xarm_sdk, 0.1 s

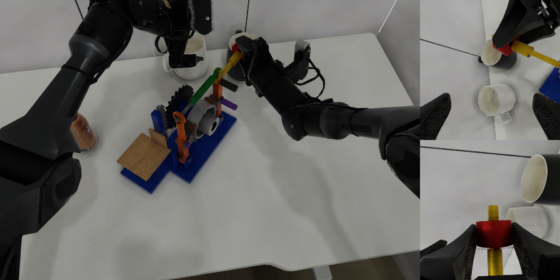R 542 -101 168, 92 36 -12, -7 -15 -99, 42. L 541 -2 227, 51 -47 -72, -80 5 -60, 99. Camera 24 15 687, 50 -4 -86, -8 -100 0
right.set_servo_cartesian([542.3, -100.6, 167.6, -97.0, -6.4, -67.9])
right.set_gripper_position(355)
left.set_servo_cartesian([540.8, -1.9, 227.0, -140.2, -20.6, -110.1])
left.set_gripper_position(846)

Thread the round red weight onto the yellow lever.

right.set_servo_cartesian([537.4, -97.4, 165.1, -97.0, -6.4, -67.6])
right.set_gripper_position(0)
left.set_servo_cartesian([541.0, -1.9, 227.1, -140.2, -20.6, -110.1])
left.set_gripper_position(850)
